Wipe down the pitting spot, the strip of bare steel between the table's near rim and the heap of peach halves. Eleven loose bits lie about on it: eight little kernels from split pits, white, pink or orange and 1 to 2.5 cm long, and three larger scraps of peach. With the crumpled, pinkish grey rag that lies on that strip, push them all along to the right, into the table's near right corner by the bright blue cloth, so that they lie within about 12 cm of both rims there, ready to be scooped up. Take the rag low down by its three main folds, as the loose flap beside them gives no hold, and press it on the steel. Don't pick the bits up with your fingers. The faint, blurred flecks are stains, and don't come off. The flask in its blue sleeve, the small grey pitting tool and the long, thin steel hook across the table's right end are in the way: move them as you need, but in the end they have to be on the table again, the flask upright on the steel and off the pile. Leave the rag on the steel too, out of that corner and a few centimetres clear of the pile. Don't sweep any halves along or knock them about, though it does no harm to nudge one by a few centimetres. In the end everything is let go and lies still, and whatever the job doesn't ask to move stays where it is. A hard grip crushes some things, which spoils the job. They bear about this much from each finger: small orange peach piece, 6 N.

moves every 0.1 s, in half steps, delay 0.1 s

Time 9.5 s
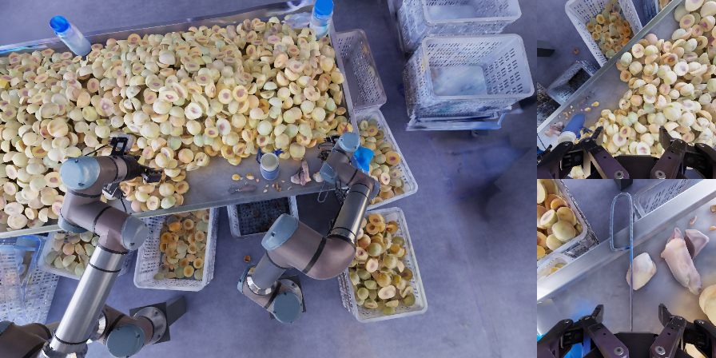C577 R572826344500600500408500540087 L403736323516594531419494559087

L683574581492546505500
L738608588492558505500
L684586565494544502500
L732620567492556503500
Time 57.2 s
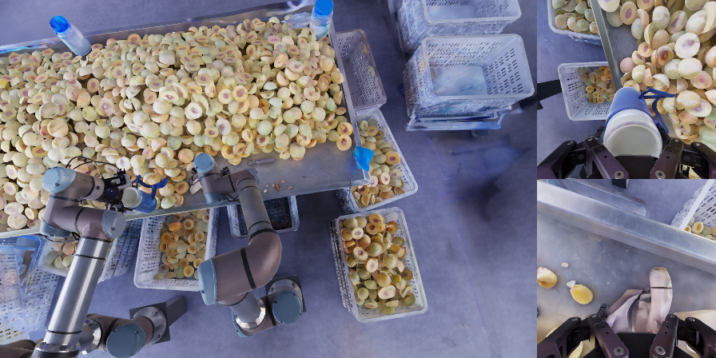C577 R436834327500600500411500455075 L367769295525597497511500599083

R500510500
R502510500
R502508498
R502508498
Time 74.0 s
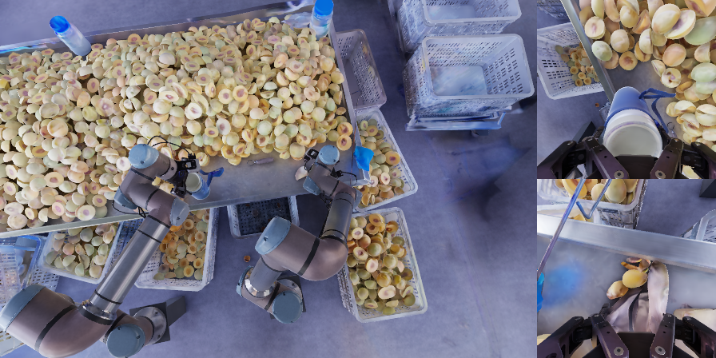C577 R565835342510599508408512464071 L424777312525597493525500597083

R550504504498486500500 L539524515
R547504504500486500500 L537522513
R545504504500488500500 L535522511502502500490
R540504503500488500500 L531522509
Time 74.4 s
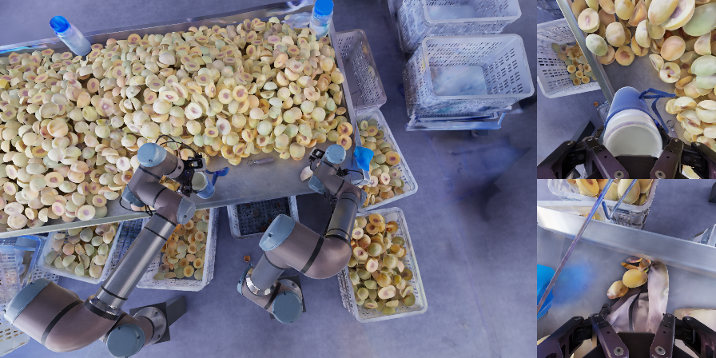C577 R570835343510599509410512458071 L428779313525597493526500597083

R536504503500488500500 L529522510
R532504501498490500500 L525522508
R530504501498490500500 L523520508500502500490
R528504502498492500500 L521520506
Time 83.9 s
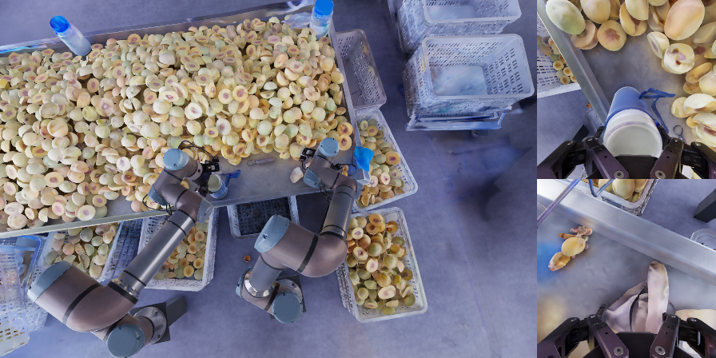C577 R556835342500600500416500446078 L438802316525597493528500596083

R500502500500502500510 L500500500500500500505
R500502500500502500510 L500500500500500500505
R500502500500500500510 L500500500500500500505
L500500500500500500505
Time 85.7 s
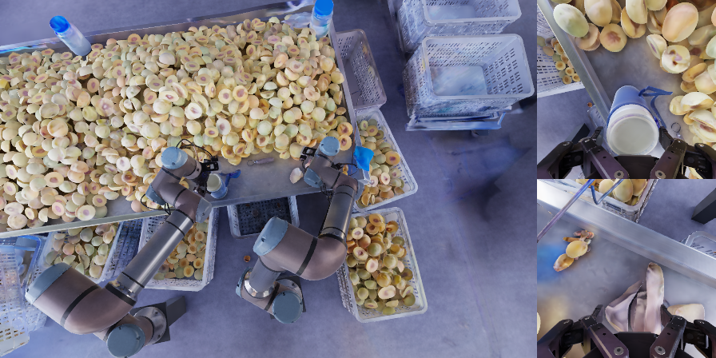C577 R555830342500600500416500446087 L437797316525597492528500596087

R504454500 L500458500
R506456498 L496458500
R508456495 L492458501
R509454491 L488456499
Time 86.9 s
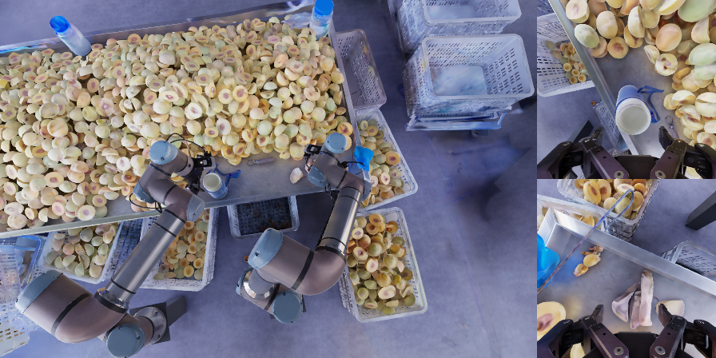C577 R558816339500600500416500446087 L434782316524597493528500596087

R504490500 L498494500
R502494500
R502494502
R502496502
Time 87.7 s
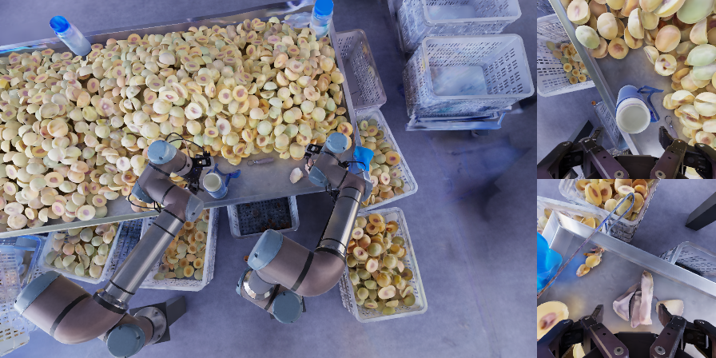C577 R558814339500600500416500446087 L434781316525597493528500596087

hold
hold
hold
hold
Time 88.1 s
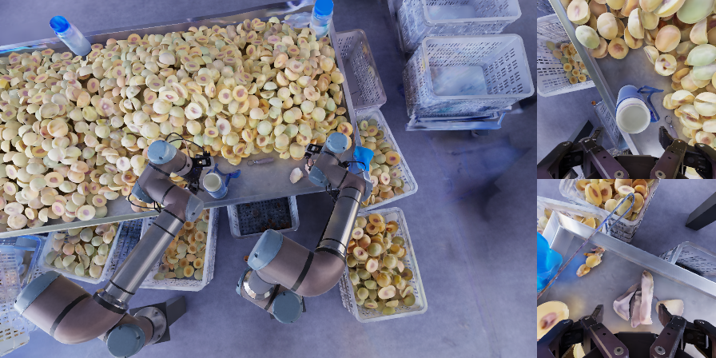C577 R558814339500600500416500446087 L434781316525597493528500596087

hold
hold
hold
hold
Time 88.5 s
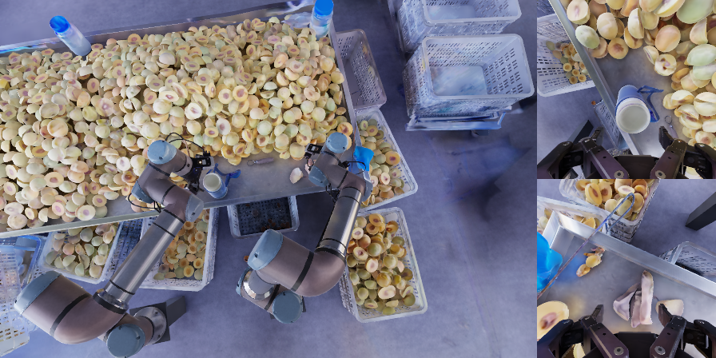C577 R558814339500600500416500446087 L434781316525597493528500596087

hold
hold
hold
hold
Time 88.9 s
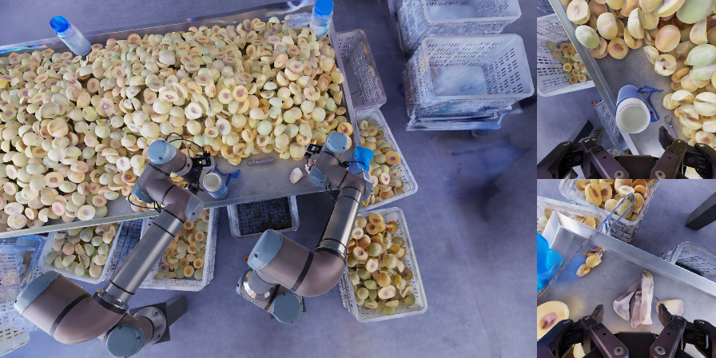C577 R558814339500600500416500446087 L434781316525597493528500596087

done
